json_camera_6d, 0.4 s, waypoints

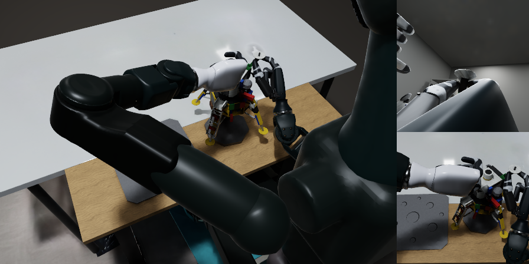R 167 -214 933, -60 -75 -29, 66 -67 34, 11, tips -32 66 212, -23 95 205, -28 67 143, -46 80 131, -69 89 130. L 88 -167 884, 30 -31 90, 95 22 -24, 0, tips 11 85 215, 3 107 212, 16 73 153, 34 84 140, 58 94 142. Camera 901, 0 -63 -78
{"right": {"position": [0.167, -0.214, 0.933], "rotation": [0.449, -0.015, -0.893, 0.662, -0.665, 0.344], "gripper": 0.011, "thumb": [-0.032, 0.066, 0.212], "index": [-0.023, 0.095, 0.205], "middle": [-0.028, 0.067, 0.143], "ring": [-0.046, 0.080, 0.131], "little": [-0.069, 0.089, 0.130]}, "left": {"position": [0.088, -0.167, 0.884], "rotation": [0.126, -0.923, -0.364, 0.946, 0.222, -0.235], "gripper": 0.000, "thumb": [0.011, 0.085, 0.215], "index": [0.003, 0.107, 0.212], "middle": [0.016, 0.073, 0.153], "ring": [0.034, 0.084, 0.140], "little": [0.058, 0.094, 0.142]}}

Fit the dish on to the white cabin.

{"right": {"position": [0.164, -0.211, 0.936], "rotation": [0.446, -0.020, -0.895, 0.662, -0.666, 0.345], "gripper": 0.000, "thumb": [-0.032, 0.066, 0.213], "index": [-0.023, 0.095, 0.206], "middle": [-0.028, 0.067, 0.143], "ring": [-0.046, 0.080, 0.131], "little": [-0.069, 0.089, 0.130]}, "left": {"position": [0.088, -0.167, 0.884], "rotation": [0.126, -0.923, -0.363, 0.946, 0.222, -0.235], "gripper": 0.000, "thumb": [0.011, 0.084, 0.215], "index": [0.003, 0.107, 0.211], "middle": [0.016, 0.073, 0.153], "ring": [0.034, 0.084, 0.140], "little": [0.058, 0.094, 0.142]}}
